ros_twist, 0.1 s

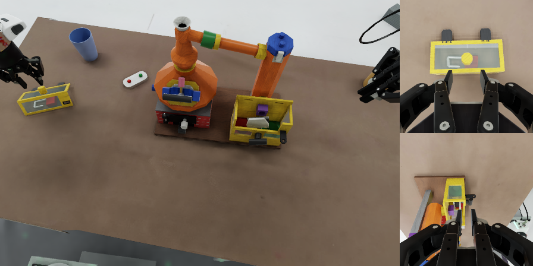R 537 -298 303, -8 41 -91, -100 -8 6, 17. L 549 621 104, 1 0 -100, 42 -91 1, 48. Camera 140 4 763, 45 8 -89, 19 -98 1

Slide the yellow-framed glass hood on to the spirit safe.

right_twist: {linear: {x: 0.000, y: 0.000, z: 0.000}, angular: {x: 0.00, y: 0.00, z: 0.00}}
right_gripper: {position: 0.017}
left_twist: {linear: {x: 0.000, y: 0.004, z: -0.027}, angular: {x: -0.01, y: 0.02, z: 0.06}}
left_gripper: {position: 0.048}
